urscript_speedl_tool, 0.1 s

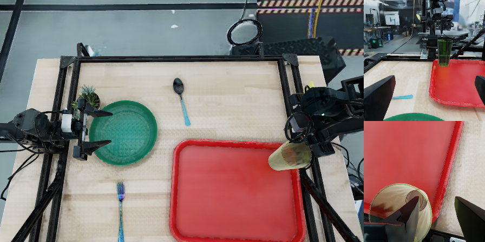R 320 653 190, -35 92 -14, -21 7 97, 36. L -217 661 213, 100 -3 6, 6 0 -100, 80. Camera 859, 0 94 33, 100 0 0

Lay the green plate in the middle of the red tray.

speedl(in_tool([0.118, 0.188, -0.005, -0.72, 0.70, 0.57]), a=5) # right
rq_move(139) # right
speedl(in_tool([0.000, 0.000, 0.000, 0.00, 0.00, 0.00]), a=5) # left
rq_move(0) # left
